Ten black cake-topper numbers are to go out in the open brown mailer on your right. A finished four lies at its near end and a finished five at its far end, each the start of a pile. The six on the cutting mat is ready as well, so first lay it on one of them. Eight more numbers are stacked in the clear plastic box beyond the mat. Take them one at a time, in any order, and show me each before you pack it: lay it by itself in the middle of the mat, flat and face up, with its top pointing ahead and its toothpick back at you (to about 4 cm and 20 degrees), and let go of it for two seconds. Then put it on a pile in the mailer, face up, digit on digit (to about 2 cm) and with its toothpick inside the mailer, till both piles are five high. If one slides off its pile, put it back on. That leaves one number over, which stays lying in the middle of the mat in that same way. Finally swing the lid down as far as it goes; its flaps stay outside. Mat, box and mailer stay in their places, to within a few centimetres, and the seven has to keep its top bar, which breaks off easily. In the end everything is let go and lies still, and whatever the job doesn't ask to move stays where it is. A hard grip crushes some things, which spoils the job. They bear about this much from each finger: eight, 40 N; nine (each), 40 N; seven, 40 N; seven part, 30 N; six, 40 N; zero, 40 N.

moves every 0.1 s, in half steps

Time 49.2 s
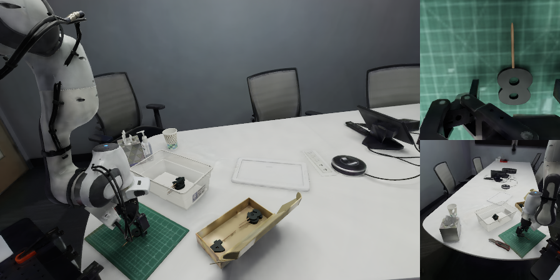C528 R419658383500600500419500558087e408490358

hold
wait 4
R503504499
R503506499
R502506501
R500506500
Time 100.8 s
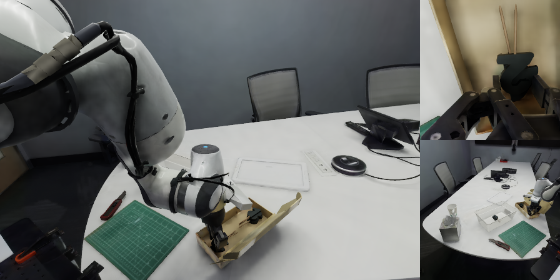C528 R491656365500600500540500409047e448502307

R500498500500500500509
hold
hold
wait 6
R498466499
R498436499
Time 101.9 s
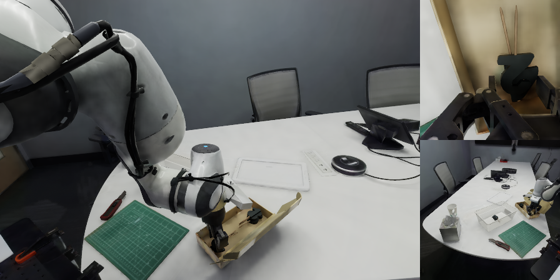C528 R491655366500600501540500408052e447501307

R490386512500518500500
R476348517497534503500
R450352545494574505505
R429370570494606506505
R413402590492628506507
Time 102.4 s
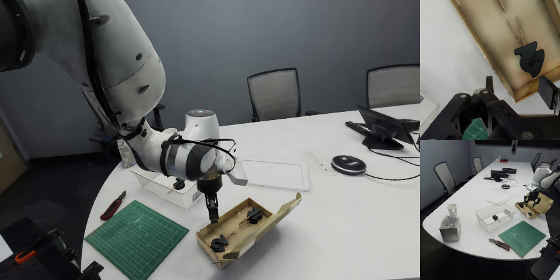C528 R489633377501600504501504400058e441487309

R409426601492638506500
R413442609492644504500
R420452607492646504500
R425464610492648504500
R431472619495648503500
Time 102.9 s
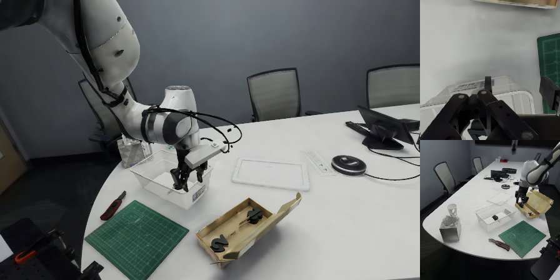C528 R472624402500600503421502439061e430480326

R433484624495644503500
R455492588493606502500
R453498594493606502500
R449518608495614503500
R439538632497626503500
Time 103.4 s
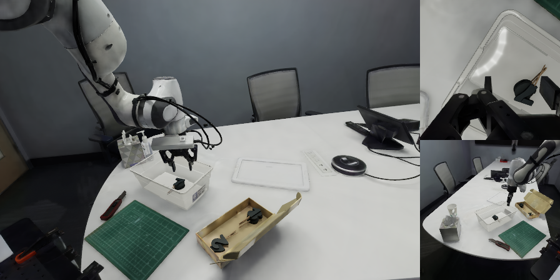C528 R461622423501600502401501513061e420482341

R433578636496606505500
R436610629494584505500
R459616594494552505500
R481610565494530505500
R500578534495514503500
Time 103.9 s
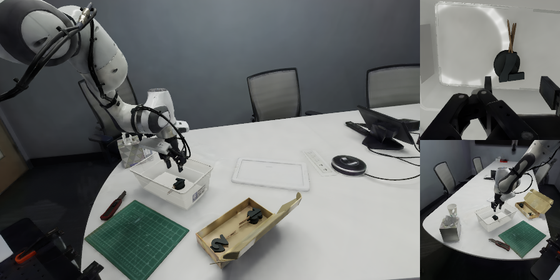C528 R450636443501600502415500553061e415495357

R510546516495508503500
R508522507495504503500
R503510503
R496508499495502503500
R493510496495502503500
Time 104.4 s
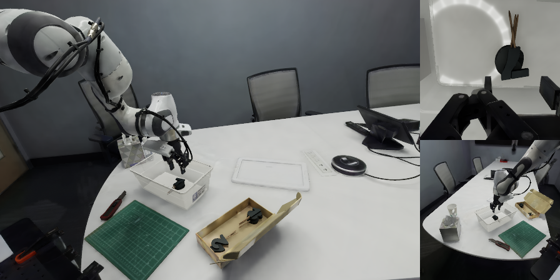C528 R451639444501600502416500555061e415500359

R493512496
R497510497
R498506499
hold
hold
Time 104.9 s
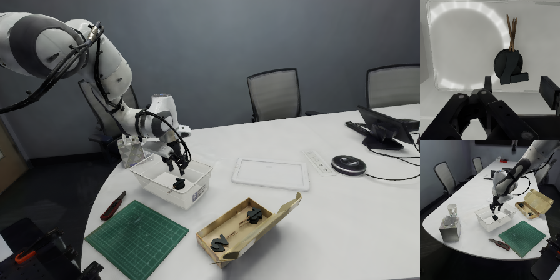C528 R451641444500600500417500555061e414501360

hold
hold
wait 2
R494516494500504500491
R488532490500510500491
R481550486500516500479
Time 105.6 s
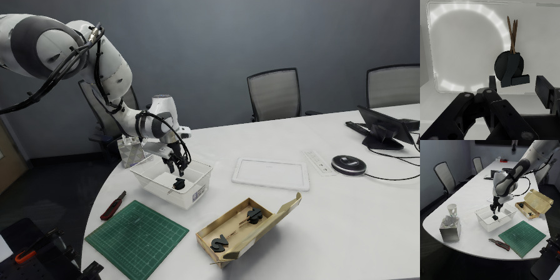C528 R450643443500600499417500556050e414502360

R478562484500522500486
R483560493503518499488
R490554499503514497500
R498538506505508497500
R503526509505506497500
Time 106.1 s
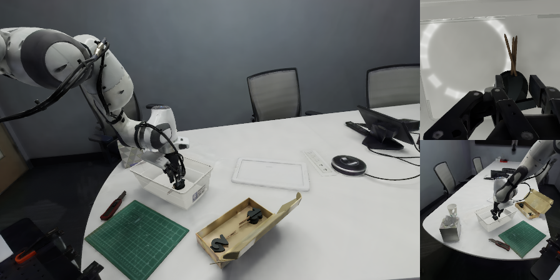C528 R447652440499600497421501561037e414507363

R505514512505506497500
R505508512505506497500
R503504511505506497500
R501504509505506497500
R499504508505506497500
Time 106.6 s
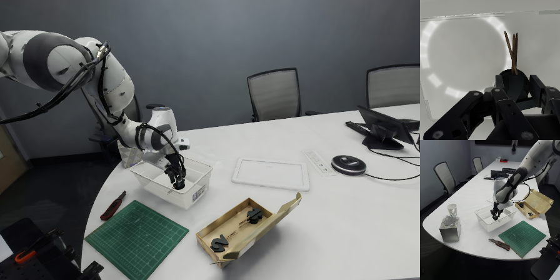C528 R448653441499600499422500563037e414508363

R500504506
R499504502
hold
hold
hold
